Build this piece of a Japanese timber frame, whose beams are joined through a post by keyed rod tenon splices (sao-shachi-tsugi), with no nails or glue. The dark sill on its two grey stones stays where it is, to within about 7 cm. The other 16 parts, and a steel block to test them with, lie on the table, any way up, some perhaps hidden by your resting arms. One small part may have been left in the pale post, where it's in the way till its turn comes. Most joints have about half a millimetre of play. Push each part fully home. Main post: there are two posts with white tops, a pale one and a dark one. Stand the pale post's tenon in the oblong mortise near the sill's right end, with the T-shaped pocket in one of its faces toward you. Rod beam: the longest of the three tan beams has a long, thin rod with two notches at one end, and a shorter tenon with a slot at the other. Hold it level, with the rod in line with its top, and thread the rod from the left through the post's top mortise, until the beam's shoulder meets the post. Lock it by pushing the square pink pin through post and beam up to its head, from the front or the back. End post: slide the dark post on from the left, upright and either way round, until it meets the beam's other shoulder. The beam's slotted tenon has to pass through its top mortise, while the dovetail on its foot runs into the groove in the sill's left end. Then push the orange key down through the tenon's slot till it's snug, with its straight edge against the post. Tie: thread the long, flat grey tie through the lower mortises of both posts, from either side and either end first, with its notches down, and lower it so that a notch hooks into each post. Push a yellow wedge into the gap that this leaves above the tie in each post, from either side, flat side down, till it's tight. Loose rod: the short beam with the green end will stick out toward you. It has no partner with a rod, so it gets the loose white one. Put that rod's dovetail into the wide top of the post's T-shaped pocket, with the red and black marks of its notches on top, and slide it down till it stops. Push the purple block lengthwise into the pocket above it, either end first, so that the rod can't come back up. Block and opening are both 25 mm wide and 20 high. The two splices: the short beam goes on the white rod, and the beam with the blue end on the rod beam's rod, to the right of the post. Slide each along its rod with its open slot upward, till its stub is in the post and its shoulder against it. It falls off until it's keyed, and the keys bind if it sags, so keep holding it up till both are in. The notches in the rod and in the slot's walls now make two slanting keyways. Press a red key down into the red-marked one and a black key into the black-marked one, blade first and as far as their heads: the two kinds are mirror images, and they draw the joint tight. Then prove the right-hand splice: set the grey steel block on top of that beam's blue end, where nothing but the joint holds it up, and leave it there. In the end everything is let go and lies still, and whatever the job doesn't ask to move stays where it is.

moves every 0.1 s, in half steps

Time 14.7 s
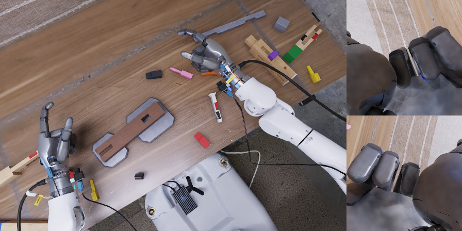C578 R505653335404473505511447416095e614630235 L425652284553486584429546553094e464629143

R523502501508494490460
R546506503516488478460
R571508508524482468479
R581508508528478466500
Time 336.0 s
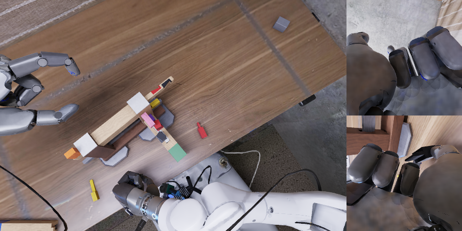C578 R472679240498587550600503500020e590638220 L460582278585551510509467594042e438585177

R497484505
R500498502
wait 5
R522464506492502502490
R545432511484504501490
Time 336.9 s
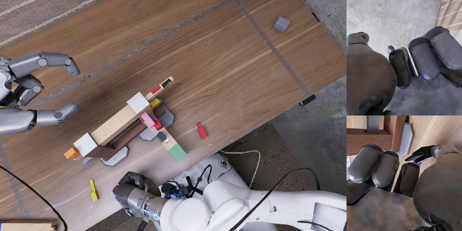C578 R473676239498588548600503500020e590638220 L460582278585551510509467594042e438585177

R553404530480508504490
R556400535478510503490
R558396541474512503490
R555390546473514506490
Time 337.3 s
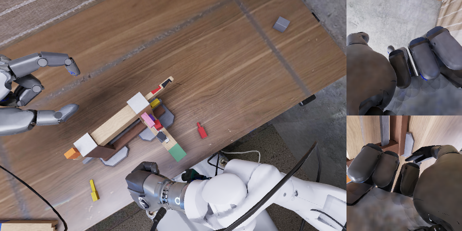C578 R485658242499595530600503495020e591637223 L460582278585551510509467594042e438585177

R554388554469518507490e561440634
R555388558469518507490e575422642
R547390560465520507490
R541390559457522511490
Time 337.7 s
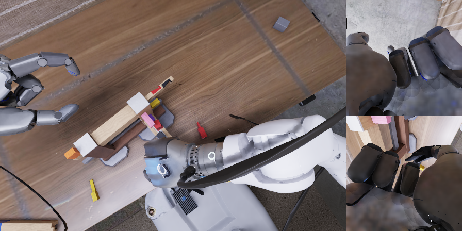C578 R497633250495600500598504482020e603624247 L460582278585551510509467594042e438585177

R529402572452528514490e549448549
R521414581450532515490e551450540
R503440583448532515490
R486456581447530519490
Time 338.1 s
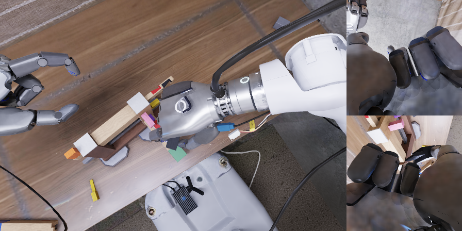C578 R499618263481592466592505462020e610617253 L460582278585551510509467594042e438585177

R467482578445530522490e515492503
R455498579446530524490e511496502
R443528579449528521490
R429540572450526523490
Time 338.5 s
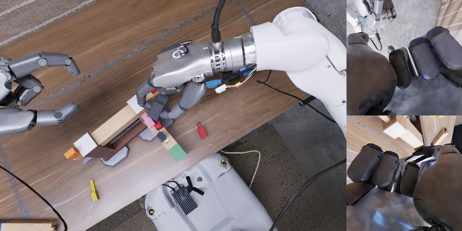C578 R489617279457569442582503443020e609618253 L460582278585551510509467594042e438585177

R424564559454520522490
R425580552461516520490
R455572530477510509490
R484554512490504502490
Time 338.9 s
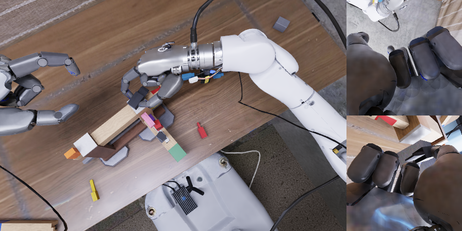C578 R477629287445551434576499435020e600622250 L460582278585551510509467594042e438585177

R496532503
R496528501
R496520499
R498514498
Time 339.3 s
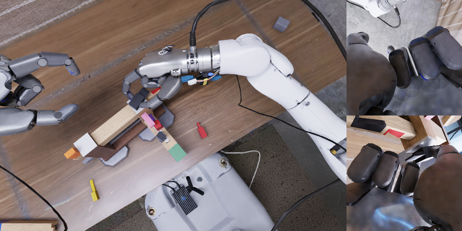C578 R477633287444550434576499435020e600622250 L460582278585551510509467594042e438585177

R498506498
R498504500
hold
hold
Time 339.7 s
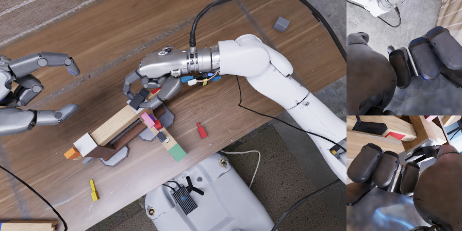C578 R477634287444550434576499435020e599622250 L460582278585551510509467594042e437585176

hold
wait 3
R500500500500500500527 L477524470499496504529
R500500500500500500527 L457550440498494509529
R500500500500500500521 L441570422499490513514
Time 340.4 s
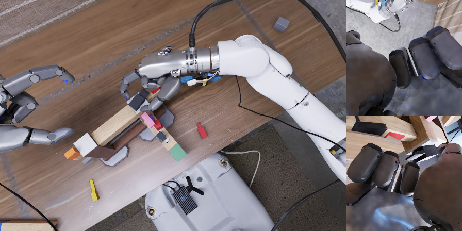C578 R477634287444550434576499435040e599622250 L455588270583555512508467594069e435586169

R502498500500500500505 L440574421499488515500
R513488516 L442572420499486516500
R527476531 L440572421500486518500
R533472542 L442572420501486522500e496516421
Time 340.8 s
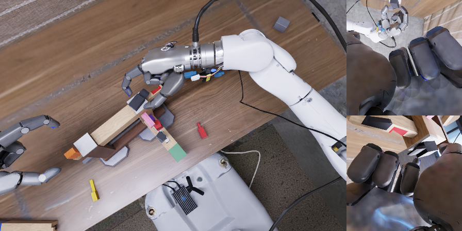C578 R479631290445550433577499436042e600621251 L444602255573565519504468595069e432588154

R531472541 L443574422501484524500e501516418
R522482528 L443568422503482524500
R515486521 L442568420501480526500
R509494512 L442572416498480531500
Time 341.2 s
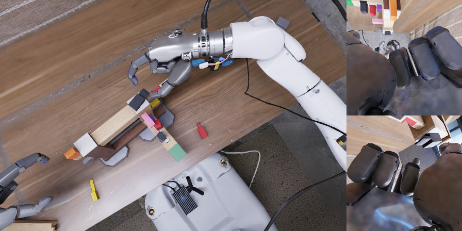C578 R483628295445550433576499436042e601619254 L433618240556578527499468595069e433588137

R506496507 L441574412497480535500
R505500503 L441576412496482538500
R505500503 L443578412496482540500e532484399
R503498504 L445580413493484542500e538490400
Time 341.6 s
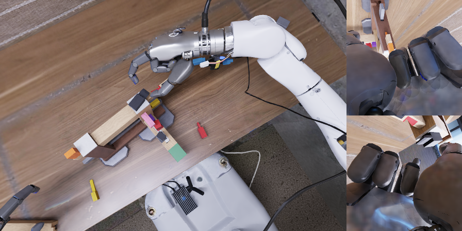C578 R483628295445550434576499435042e601618254 L421634224529591530495470595069e437586118

R503498504 L447584411491484545500
L444588408488486550500
L443592404485486554500
L448586409484488550500
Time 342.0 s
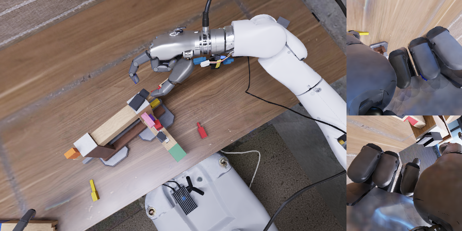C578 R483628295444550434576499435042e601618254 L408652207491597521496479598069e447589102

L452578418484492548500
L456574427481496547500
L461572432481498545500
L476560452486500532500e539526471
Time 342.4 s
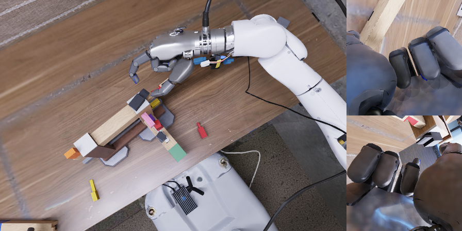C578 R483628295444550434576499435042e601618254 L398666194460592507498491600069e456595093

L491552469490500519500
L495536485494500511500
L498526490495500507500
L503514495
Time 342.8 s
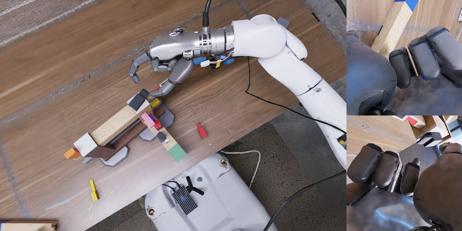C578 R483628295444550434576499435042e601618254 L396674189451587502499497600069e459598090

L504506499
L502504500
L502504498
hold
hold
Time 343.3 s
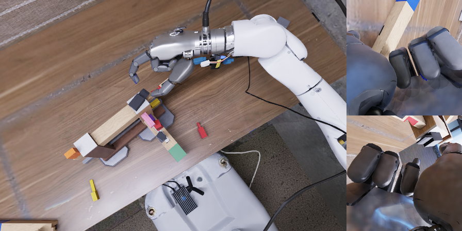C578 R483628295444550434576499435042e601618254 L396674189451587502499497600069e459598091

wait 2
L494508528
L488516558502500502500
L488510558
L475520546
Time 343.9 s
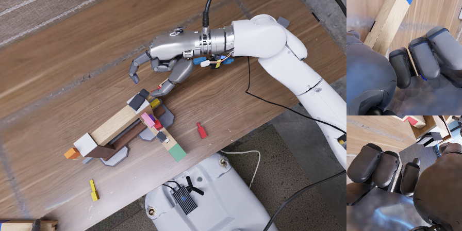C578 R483628295444550434576499435042e601618254 L394678197450587503499496600069e456600096

L455532538
L459526529
L461522518
L457526511
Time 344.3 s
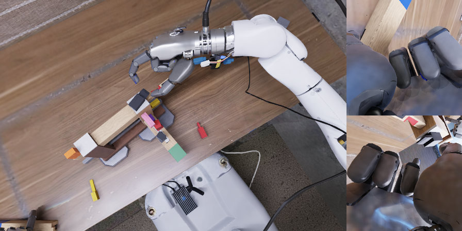C578 R483628295444550434576499435042e601618254 L388683201450587503499496600069e451601103

L454528504500500500489
L458524505500500500489
L470512504500500500495
L482504504
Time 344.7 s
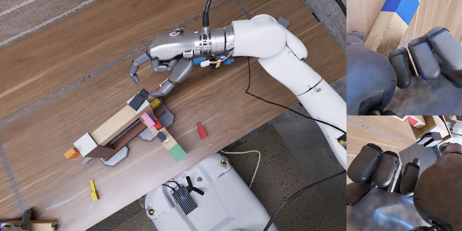C578 R483628295444550434576499435042e601618254 L381688201451587503499496600060e448602109

L493498504500500502460
L496498501500500502460
L498498500500500500466
L498498500500500500469
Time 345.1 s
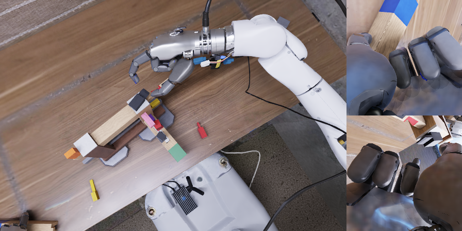C578 R483628295444550434576499435042e601618254 L380688201450587503499496600034e448602110

L498498502500500500469
L498498502500500500469
L498476500
L498454500
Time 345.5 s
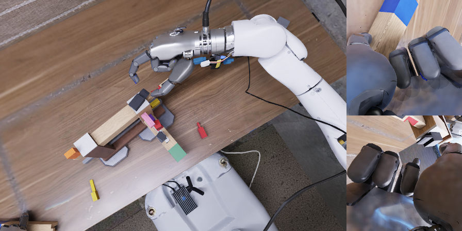C578 R483628295444550434576499435042e601618254 L380686201451587503499496600034e447601109

L496438503
L496436501
L498460498
L496484499
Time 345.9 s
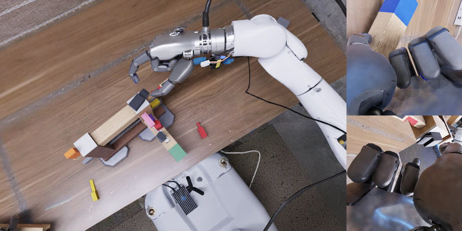C578 R483628295444550434576499435042e601618254 L380677201450587503499496600034e447597107

hold
hold
hold
R508480490501502512512 L531472500506500489490
R516462480501506526512 L563446499511500475490
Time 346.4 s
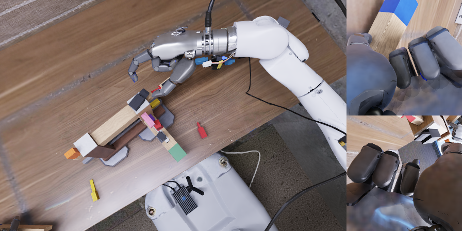C578 R484625294441547434575504434050e603620252 L384674202456590505499494600034e447597105

R525452472501508535507 L578424504518500468490
R528450468500506537500 L581418508519500465490
R528444468500506539500 L586418513519500463490
R526442466500508539500 L585420517520502461490
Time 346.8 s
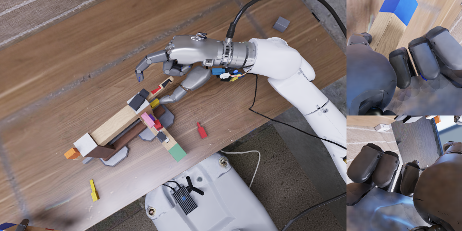C578 R489616290429532437570520431054e608626244 L400660204478596516497483598034e450596101

R524448468501508535500 L580426520520502461490
R522452471501506533500 L572434522517500464490
R518462480501506526500 L568444524515500466490e501484487
R513472485500504520500 L569448526515500466490e499482488
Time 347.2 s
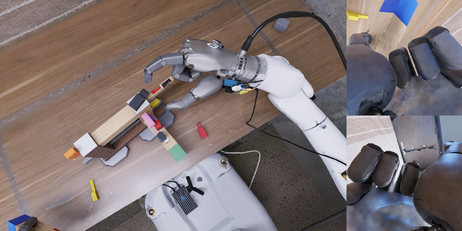C578 R493606284420514441559536428054e609631235 L418643210507594532490469594034e450595099

R508482490501502512500 L572452530515502464490
R505488493500502508500 L574454533515502462490
R503494495 L579450545518502459490
R501496496 L585446554521502455490
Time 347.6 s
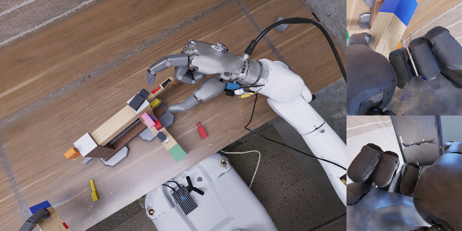C578 R494604283419510442557539427054e609632232 L430632217529586542482461590034e450594099

R500496498 L587446566522504450490
R500496498 L585444574524504450490
R500496498 L583448585524504450490
L584448591524504450490
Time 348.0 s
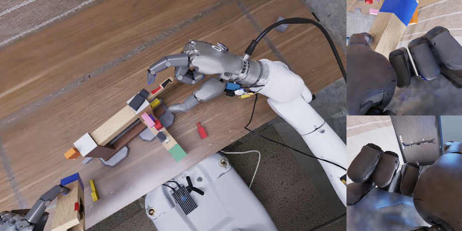C578 R494604283419510442557539427054e609632232 L448620234559559556466455583034e450601105

L580450598524504450490
L577450604526502450490
L570452612528502449490
L567450615528504449490
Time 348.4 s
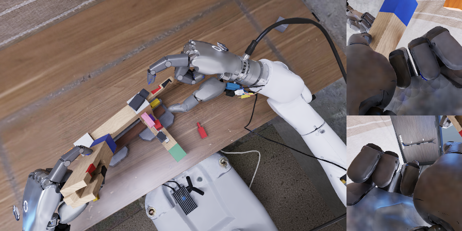C578 R494604283419510442557539427054e609632232 L462612254574526562452456576034e455617120

L557456617527504452490
L551460616525502454490
L541470598521502463490
L531478577517502472490
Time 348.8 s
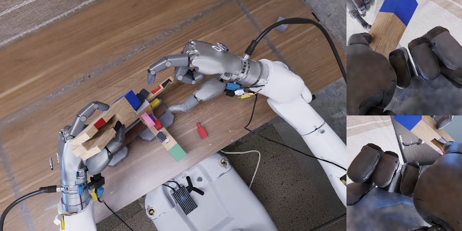C578 R494604283419510442557539427054e609632232 L470607273578495563441461570034e464629142

L515484554510502481490
L510488539508500488490
L506488519505500495490
L504492507
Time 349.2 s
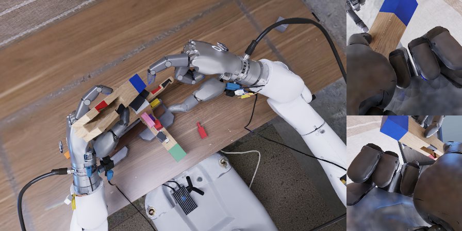C578 R494604283419510442557539427054e608632233 L472606280577487562438463569034e468630151

L502494502
L502494500
L502496500
L502496500
L502496500
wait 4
R473502516
R447504530
R435504532
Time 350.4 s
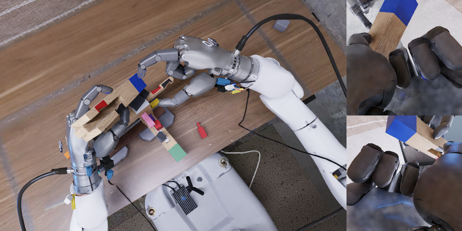C578 R488604286419510443556539427054e603631236 L472606280577487562438462569034e468630151

R444516518
R456526505
R465530499
R473524499
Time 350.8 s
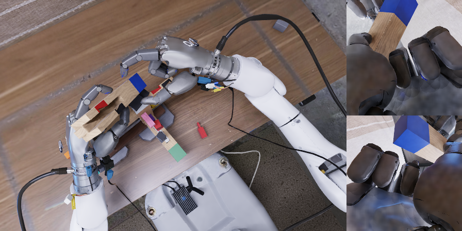C578 R480608288419510443556539427054e596630239 L472606280577487562438462569034e468630151

R479518498
R483516497
R485516495
R487514497
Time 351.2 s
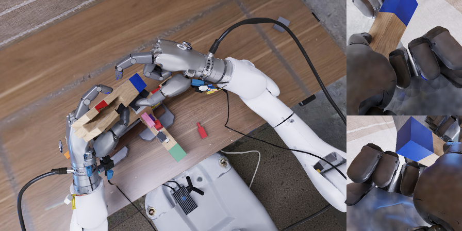C578 R477611288419510443556539427054e594629240 L472606280577487562438462569034e468630151

R487514497
R487514497
R487512497
R491508498
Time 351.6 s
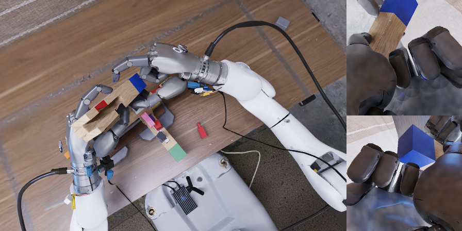C578 R475613287419510443556539427054e592629240 L472606280577487562438462569034e468630151

R496504499
R498504498
R498504498500498498460
R498502498500498498460
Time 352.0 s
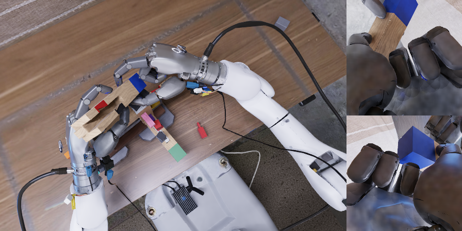C578 R475613287419510442557539427034e592629240 L472606280577487562438463569034e468630151

R500502498500498500469
R500502498500500500469
R500502498500500500469
hold
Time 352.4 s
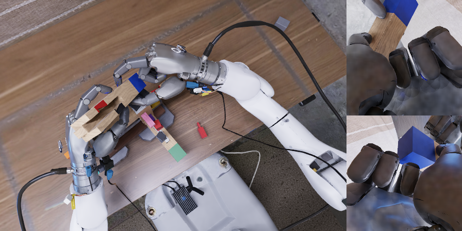C578 R475613287419510442557539428034e592629240 L472605280577487562438462569034e468630151

hold
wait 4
L500500500500500500527
L500500500500500500527
L500500500500500500522
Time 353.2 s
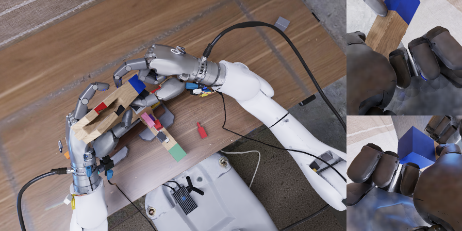C578 R475614286419511442557539428034e592629240 L472605280577486562438462569054e468630151

R503494504
R503494504
R500496502
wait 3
R532512528504502489490 L482494481
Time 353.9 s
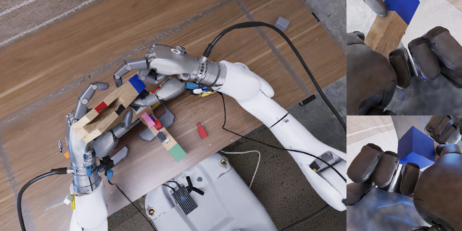C578 R476614287420511442558538428034e593628241 L472605279577486562438462569055e467630150

R562526552507504476490 L466488462
R583534573510508471490 L460496455493502506500
R582532571510508471490 L471508457488504513500
R584534570510508471490 L495526477482506522500
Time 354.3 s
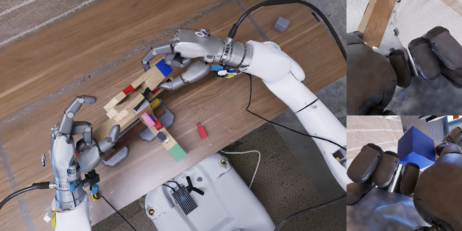C578 R491621300422531446562531428034e604625246 L466605272579494561442463573055e462628143

R584534570510508471490 L515538495477506527500
R583532573508508472490 L525542503477508527500
R583532575508508470490 L525540503477508527500
R583534575508508470490 L526540505477508527500
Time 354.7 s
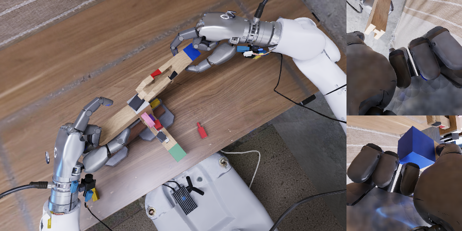C578 R507628313428550452564523427034e613618251 L471614273581519555453466581055e457623138

R583534575510508471490 L527536504477510527500
R585534572510508471490 L528538506477510527500
R585534572508508472490 L526536507477510527500
R583534573508508470490 L524530505483508524500
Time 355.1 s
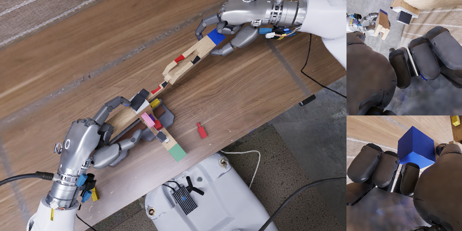C578 R524635327438567460564515425034e617610257 L476622274579542545464472589055e452619137

R582536571508508470490 L521524504486506521500
R562538552510508467490 L515518503489504515500
R540542535509508465490 L511510502492504510500
R500534500509506474490 L504504501497502505500
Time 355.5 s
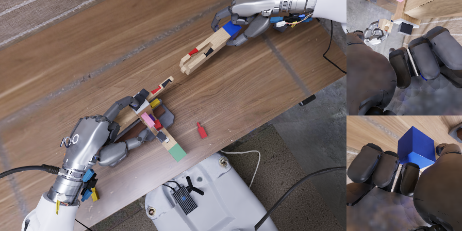C578 R535643337453582468562505422034e620604260 L479626275576553539469476592055e450617137

R472524475506504480490
R469516470503500487490
R477508478502500491490
R490506492
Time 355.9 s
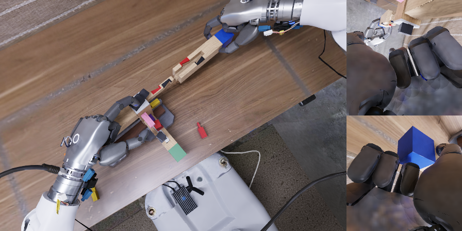C578 R530646333460587471561502421034e621608257 L479626275575553539470476592055e450617137

R497504495
hold
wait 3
R497500496
R492500491500502502490
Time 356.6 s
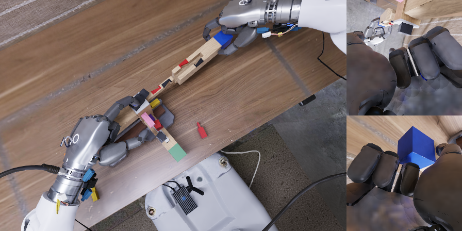C578 R530646332460587471561501421034e622608256 L479626275575553539469476592056e450617137

R490500490
R492502491
R493500495
R493498497
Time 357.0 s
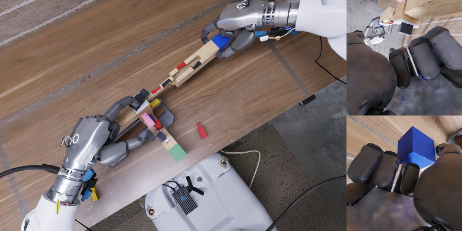C578 R528647330459587471561502421034e622610255 L479626275575553539469476592056e450617137

R493498497
R495498497
R495498497
R495498497
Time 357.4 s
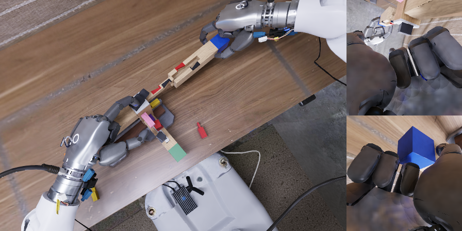C578 R527647330459587471561502421034e622610254 L479626275575553539469476592056e450617137

R493500495
R491500494
R488500490
R490500490
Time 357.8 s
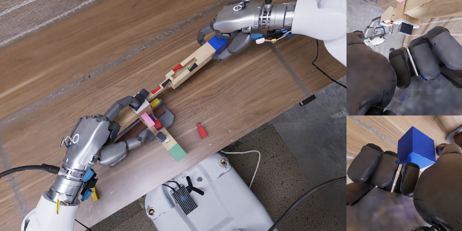C578 R526646328459587471561502421034e622611254 L479626275575553539469476592056e450617137

R490500490
R490500492
R488498492
R488500490
